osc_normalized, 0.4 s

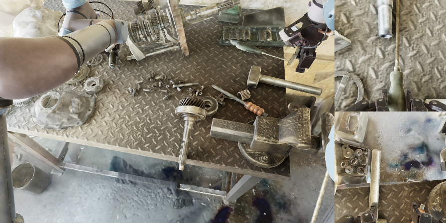R 681 -238 185, -4 -5 -100, -99 11 4, 56. L 781 489 28, 17 -12 -98, 30 -94 17, 31. Camera 78 30 781, 50 17 -85, 21 -98 -7

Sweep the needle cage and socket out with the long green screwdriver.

[0.000, 0.000, 0.000, 0.000, 0.000, 0.000, -0.28, -0.003, -0.031, -0.020, 0.036, -0.032, -0.202, 0.88]
